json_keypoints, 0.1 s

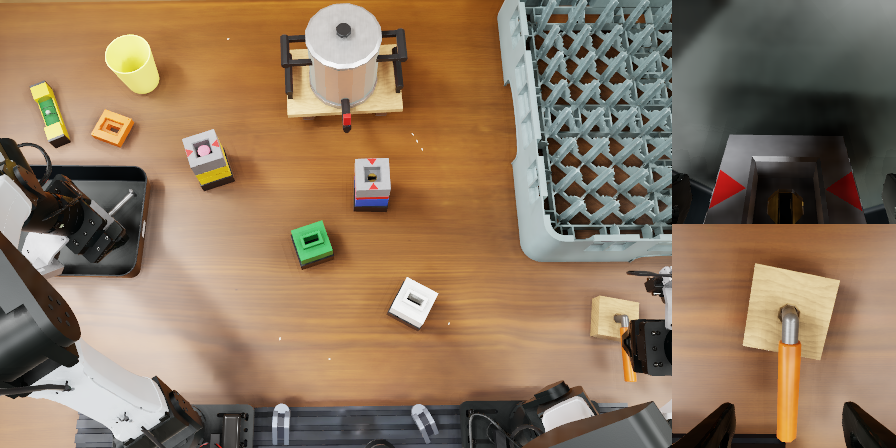R 110 -401 100, 19 1 -98, -1 -100 -1, 54. L 319 405 30, 20 -18 -96, 65 76 0, 91. Camera 33 24 898, 30 0 -95, -1 -100 -1
{"right": {"points": [86.8, -401.9, 217.8, 110.4, -364.2, 100.3, 109.8, -438.3, 99.8]}, "left": {"points": [294.6, 425.7, 145.2, 355.4, 446.8, 29.6, 282.4, 362.5, 29.6]}}

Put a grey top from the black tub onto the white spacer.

{"right": {"points": [86.9, -401.9, 217.9, 110.5, -364.3, 100.5, 109.9, -438.4, 100.0]}, "left": {"points": [294.3, 425.6, 145.6, 353.8, 446.3, 30.0, 282.9, 364.4, 29.6]}}
